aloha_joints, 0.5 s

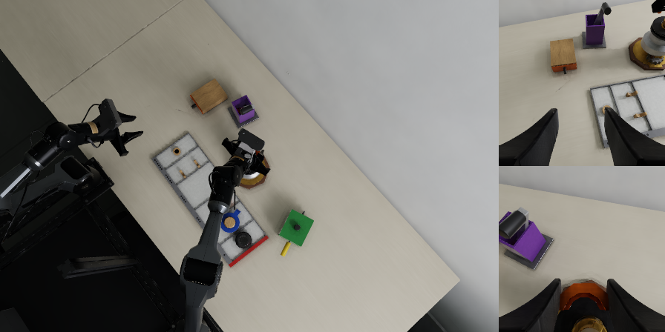R joints 39 126 -105 -25 37 38, 481 25 154, 62 18 -76, 27 -96 -1, 43. L joints 10 44 -31 -25 39 36, 229 284 227, 73 -14 -67, -20 -98 -1, 45. Camera 278 -204 1387, 12 16 -98, 79 -61 0
[0.170, 0.764, -0.537, -0.436, 0.687, 0.621, 0.45, 0.689, 2.207, -1.835, -0.444, 0.644, 0.670, 0.43]

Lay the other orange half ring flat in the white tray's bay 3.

[0.170, 0.764, -0.537, -0.436, 0.687, 0.621, 0.46, 0.679, 1.881, -1.578, -0.308, 0.693, 0.477, 0.38]
